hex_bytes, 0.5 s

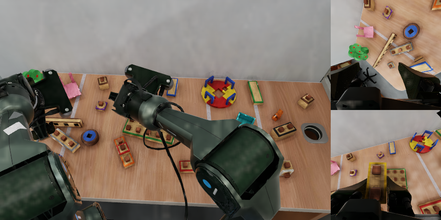R -57 590 436, 2 83 56, 95 15 -26, 31. L -335 568 401, -23 88 42, 43 47 -77, 99. Camera 712, 0 81 58, 100 0 0

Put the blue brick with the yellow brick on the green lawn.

6E983C91873D77D791FFF800800800800800800000
